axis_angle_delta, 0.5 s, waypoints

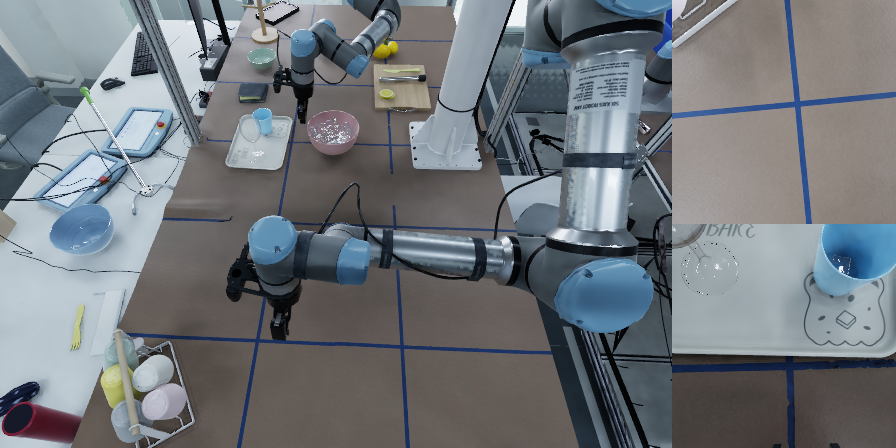R 543 -7 126, 8 -7 -99, -3 -100 7, 35. L 494 806 232, 3 1 -100, -8 -100 -1, 88. Camera 366 1113 1017, 3 -58 -82, -100 -4 -1

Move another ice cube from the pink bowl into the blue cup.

right position: -19.1 -0.1 3.4; rotation: -0.02 -0.57 0.82 10.8; gripper: 3.6
